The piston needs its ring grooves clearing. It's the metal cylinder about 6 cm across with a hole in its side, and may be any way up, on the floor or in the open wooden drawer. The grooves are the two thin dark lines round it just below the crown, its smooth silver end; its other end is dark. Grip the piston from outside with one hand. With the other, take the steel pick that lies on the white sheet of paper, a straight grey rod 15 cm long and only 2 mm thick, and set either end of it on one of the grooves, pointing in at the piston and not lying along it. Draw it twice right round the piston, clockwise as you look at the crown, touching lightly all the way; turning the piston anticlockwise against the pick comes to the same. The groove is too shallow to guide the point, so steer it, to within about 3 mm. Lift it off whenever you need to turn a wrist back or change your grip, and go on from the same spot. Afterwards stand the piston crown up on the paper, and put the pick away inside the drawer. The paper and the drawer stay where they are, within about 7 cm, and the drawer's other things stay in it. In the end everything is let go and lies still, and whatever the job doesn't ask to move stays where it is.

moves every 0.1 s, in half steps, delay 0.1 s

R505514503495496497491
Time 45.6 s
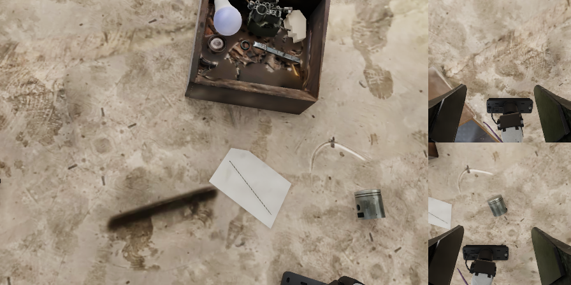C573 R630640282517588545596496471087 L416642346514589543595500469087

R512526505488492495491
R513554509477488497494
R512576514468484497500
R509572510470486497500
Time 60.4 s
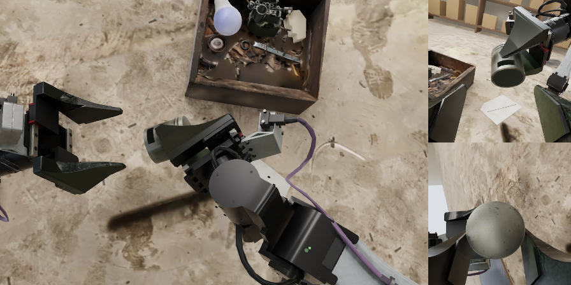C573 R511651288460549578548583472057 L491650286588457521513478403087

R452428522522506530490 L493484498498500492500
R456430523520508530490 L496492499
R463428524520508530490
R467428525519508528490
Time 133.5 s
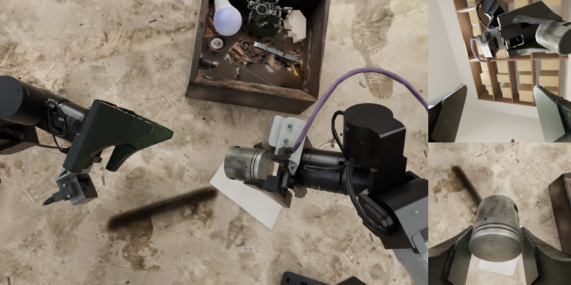C573 R544660279423559524529499596057 L506643285585474455537591518086

R542574504490496443490
R541572506490496443490
R541572506490498443490 L502504501
R541572508488498441490 L502504500
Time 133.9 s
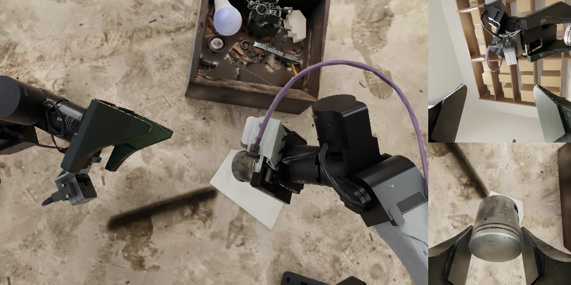C573 R549672280441579519527497596057 L506642285585473455538591518086

R543570508488498441490
R545570507488498441490
R539568509491498445490
R533568510491498447490
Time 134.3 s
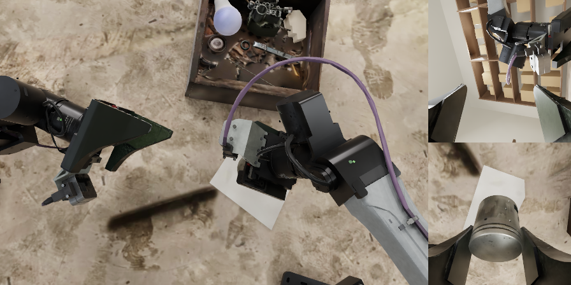C573 R554684282463592513525496597057 L506642285585473455538591518086

R521568511492496459490
R513564511494496468490
R507548511497498478490
R507544504498498484490
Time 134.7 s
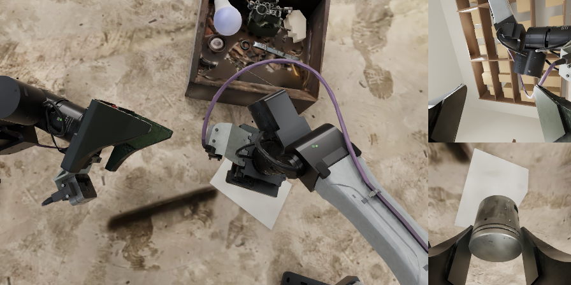C573 R555694283478597509523496597057 L506642285585473455538591518086

R511546493494498485490
R515548486492498485490
R515546486490498486490
R513542486493498487490
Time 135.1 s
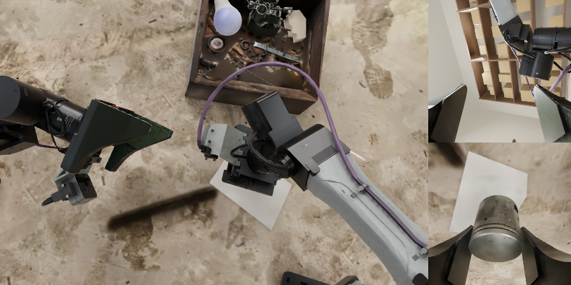C573 R555698284480598509522496597057 L506642285585473455538591518086

R512532489493498487490
R513530485493498487490
R515530484490498486490
R518534479490498486490
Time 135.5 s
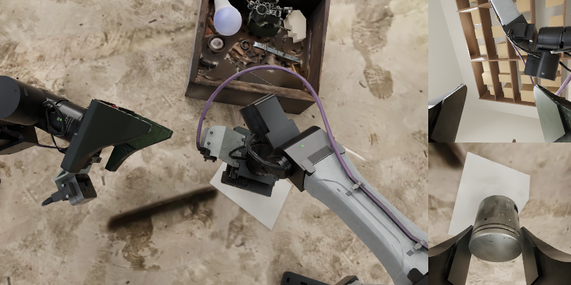C573 R555701284480598509522496597057 L506642285585473455538591518086

R518534479488498484490
R518528479490498486490
R515522484490498486490
R515520484493498487490
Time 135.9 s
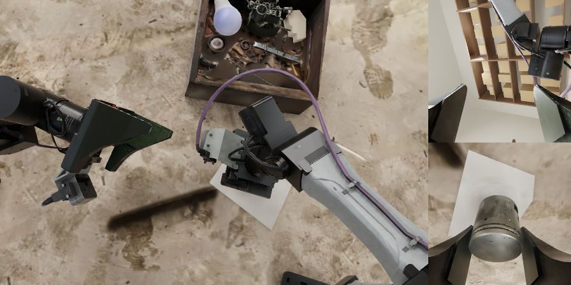C573 R556703283481598507522497597057 L506643285585473455538591517086

R515518484493498487490
R515518484493498487490
R513516486491498488490
R512510489494500491490
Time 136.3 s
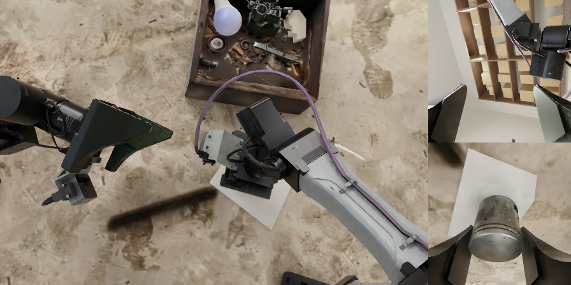C573 R556705282483598506522497598057 L506643285585474455537591517086

R508504492497500495490
R506498492
R504496493
R504496493
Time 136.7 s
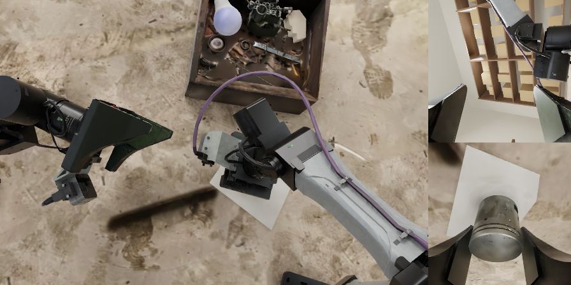C573 R557706282486599505522498598057 L506643285585474455537591517086

R503496495
R501498498
hold
hold
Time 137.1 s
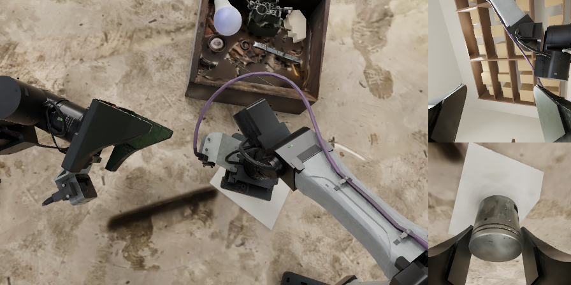C573 R558706281487599504522499598057 L506643285585474455537591517086

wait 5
R498496500
R498496500
R495500505
R494504510505500503490
R494510508
R495518505502500501490
R495516505
R494514508502500501490
R494512508502500501527
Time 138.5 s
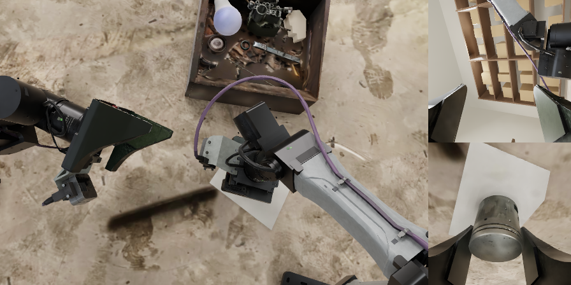C573 R558708280487599503522500598057 L506643285585474455537591517086

R492508510502500501527
R494508510502500501525
R494508508
R501502496496500499500
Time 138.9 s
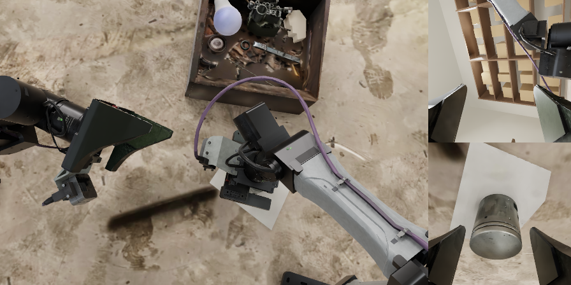C573 R558708280487599503522500598083 L506643285585474455537591517086

R510496483490500494500
R517466475488500493500
R523438470485500489500
R510402491493500496500
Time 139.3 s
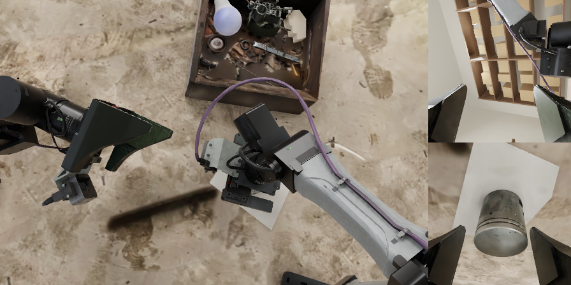C573 R560707278490599499522503598083 L506643285585474455537591517086

R499380511503500503500
R494396518508500506500
R498422515507500504500
R503458505
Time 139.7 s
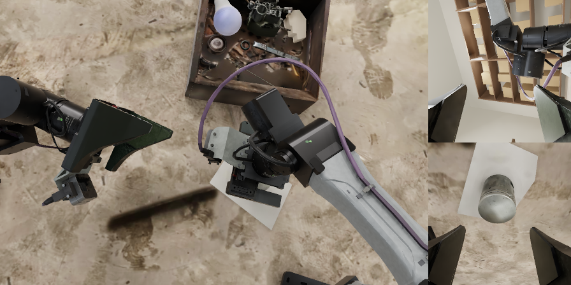C573 R558693280487599503521500598083 L506643285585474455537591517086

R504480501
R504488501
R503488503
R501488506
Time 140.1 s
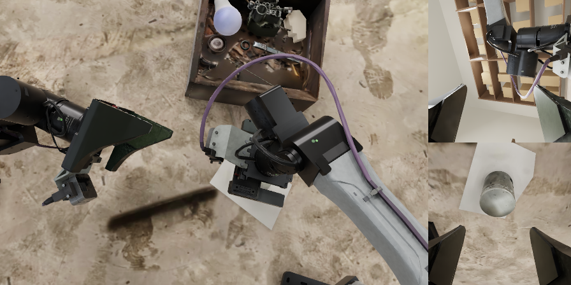C573 R558689280487599503521499598083 L506643285585474455537591517086

R502488508
R501492506
R501496504
hold
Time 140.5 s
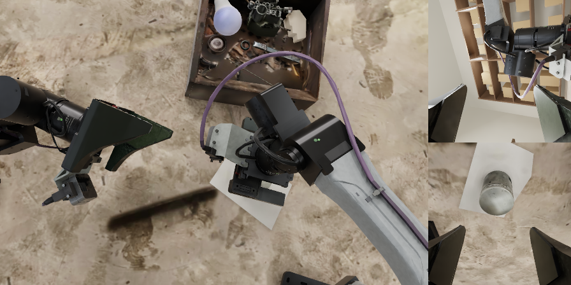C573 R558687281487599504521499598083 L506643285585474455537591517086

hold
hold
hold
R500504502
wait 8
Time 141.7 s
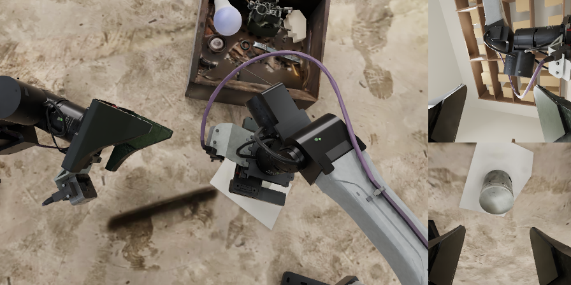C573 R558687281487599504521499598083 L506643285585474455537591517086

hold
hold
hold
hold
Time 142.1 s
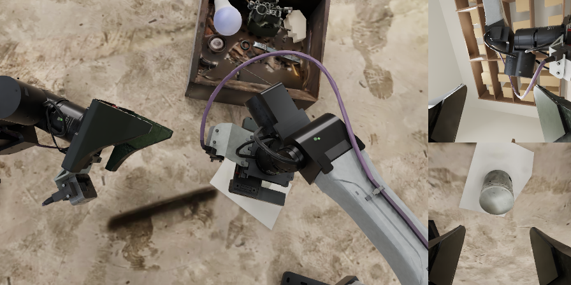C573 R558687281487599504521499598083 L506643285585474455537591517086

hold
hold
hold
hold
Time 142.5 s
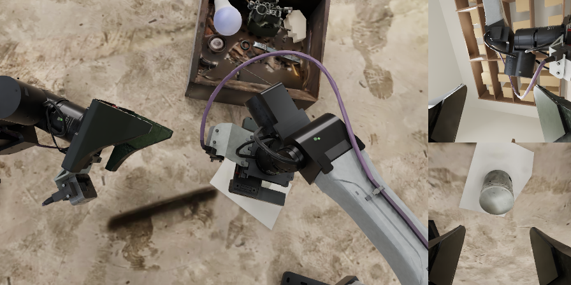C573 R558687281487599504521499598083 L506643285585474455537591517086

done
